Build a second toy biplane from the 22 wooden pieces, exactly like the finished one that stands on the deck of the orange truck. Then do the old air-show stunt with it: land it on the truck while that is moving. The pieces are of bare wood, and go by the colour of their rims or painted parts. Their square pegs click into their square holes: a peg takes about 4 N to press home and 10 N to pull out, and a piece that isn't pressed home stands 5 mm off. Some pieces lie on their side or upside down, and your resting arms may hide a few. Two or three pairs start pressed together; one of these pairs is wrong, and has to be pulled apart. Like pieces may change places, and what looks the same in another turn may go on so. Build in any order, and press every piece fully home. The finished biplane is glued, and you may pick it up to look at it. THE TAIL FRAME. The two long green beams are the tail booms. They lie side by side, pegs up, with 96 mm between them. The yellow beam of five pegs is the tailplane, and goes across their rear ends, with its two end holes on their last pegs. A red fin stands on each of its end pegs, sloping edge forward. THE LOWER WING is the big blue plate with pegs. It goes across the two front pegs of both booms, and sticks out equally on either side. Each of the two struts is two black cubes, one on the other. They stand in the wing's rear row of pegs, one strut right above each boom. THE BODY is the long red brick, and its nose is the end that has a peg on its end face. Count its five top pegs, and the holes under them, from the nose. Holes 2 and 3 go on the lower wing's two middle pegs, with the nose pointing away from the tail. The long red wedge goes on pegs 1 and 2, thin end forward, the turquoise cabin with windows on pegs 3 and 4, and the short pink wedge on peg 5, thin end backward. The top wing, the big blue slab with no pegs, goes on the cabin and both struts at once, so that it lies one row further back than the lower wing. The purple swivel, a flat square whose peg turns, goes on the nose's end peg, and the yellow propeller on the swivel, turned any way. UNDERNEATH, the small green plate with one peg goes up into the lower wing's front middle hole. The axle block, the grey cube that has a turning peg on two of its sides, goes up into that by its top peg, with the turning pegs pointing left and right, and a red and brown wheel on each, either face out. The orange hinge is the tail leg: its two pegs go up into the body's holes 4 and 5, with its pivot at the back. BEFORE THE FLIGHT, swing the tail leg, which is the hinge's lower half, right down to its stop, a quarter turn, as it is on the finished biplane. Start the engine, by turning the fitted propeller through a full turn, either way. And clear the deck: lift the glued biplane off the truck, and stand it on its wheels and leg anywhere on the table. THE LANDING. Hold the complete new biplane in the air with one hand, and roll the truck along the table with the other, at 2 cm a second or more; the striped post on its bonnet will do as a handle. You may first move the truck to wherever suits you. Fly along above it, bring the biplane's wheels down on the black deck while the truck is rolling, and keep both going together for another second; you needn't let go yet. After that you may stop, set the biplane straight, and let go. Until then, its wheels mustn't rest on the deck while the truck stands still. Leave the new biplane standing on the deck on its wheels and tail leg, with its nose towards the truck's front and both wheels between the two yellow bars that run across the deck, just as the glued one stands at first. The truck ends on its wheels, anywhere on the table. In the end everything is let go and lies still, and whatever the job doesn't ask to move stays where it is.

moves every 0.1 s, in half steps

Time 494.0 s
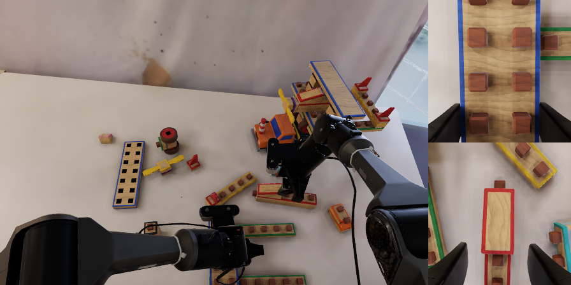C553 R540660342474597502515502599048 L503671302499597525600500503063

L498508498
L498506498
L498506498
L498506498
L498504498
L498504498
L498504498
L498504498
L498504498
L498504498
L498504498
L498504498
L496500499
L494498497
L489498495
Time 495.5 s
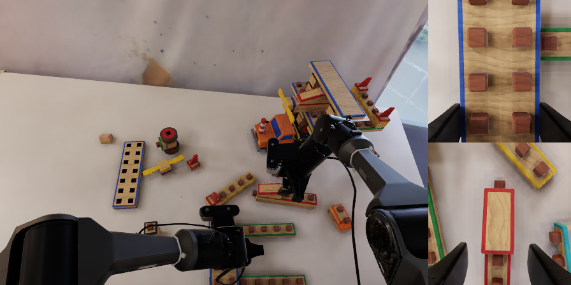C553 R540660342474597502515502599048 L503671303500597525600499502063

L487498494
L488500502
L491498509
L497498510
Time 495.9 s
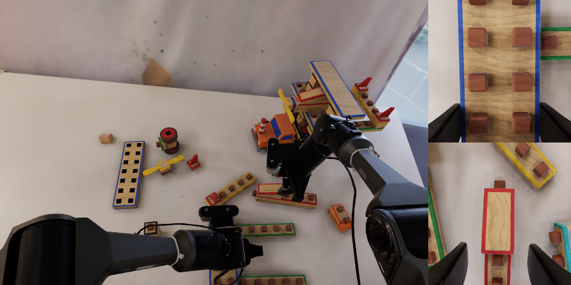C553 R540660342474597502515502599048 L503672303501597525600499501063

L505500507
L508498499
L509498491
L505498489
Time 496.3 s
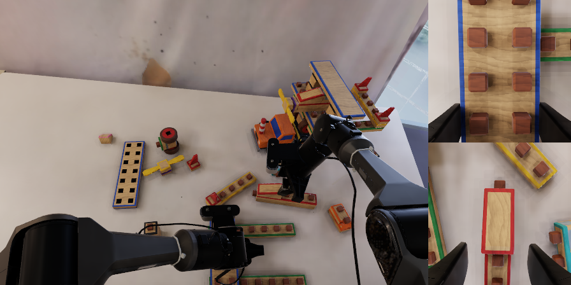C553 R540660342474597502515502599048 L504672303501597525600499501063

L497500490
L490500489
L490500489
L489500495
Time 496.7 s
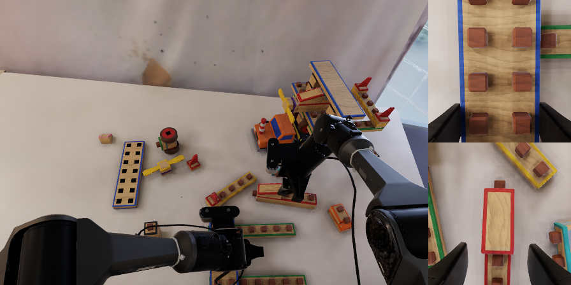C553 R540660342474597502515502599048 L503672302501597525600499501063

L491500505
L491502507
L493502505
L496502501
L494502501
L494502501
L494502501
L494502501
L494502501
L494502501
L494502501
L494502501
L498488502500498500490
L502474502502500498490
L499478504500498500490
L495482507498496502490
L497484508
L501486506
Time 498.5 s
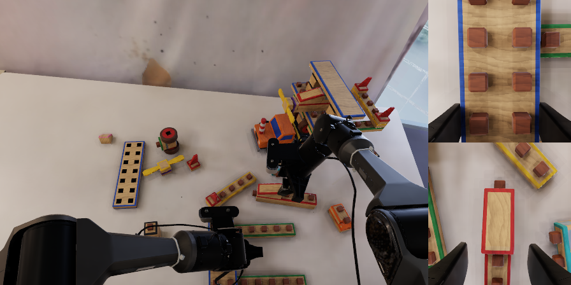C553 R540660342474597502515502599048 L503671302500597525600500502063

L503486506
L503486506
L503486506
L503486506
L503488506
